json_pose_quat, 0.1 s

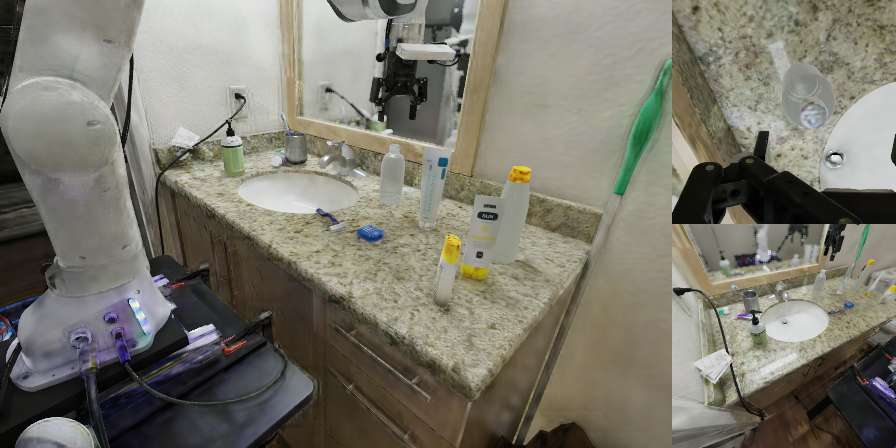R 687 -53 225, 0 0 -100, -91 41 0, 88. Camera -85 -583 379, 65 62 -44, 70 -72 2
{"arm": {"position": [0.687, -0.053, 0.225], "rotation": [0.002, 0.542, -0.840, 0.002], "gripper": 0.088}}

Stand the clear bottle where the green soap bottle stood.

{"done": true}
